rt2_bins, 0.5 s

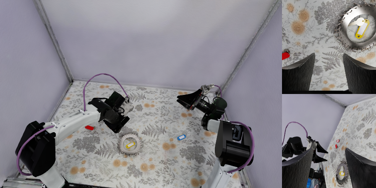R 465 -219 229, 56 82 9, 40 -17 -90, 66. L 313 117 117, 32 -21 -92, -62 -79 -3, 54. Camera -87 -32 847, 67 4 -74, 9 -100 3

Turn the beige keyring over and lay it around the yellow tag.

0 128 128 128 128 128 128 67 137 145 136 124 126 134 100
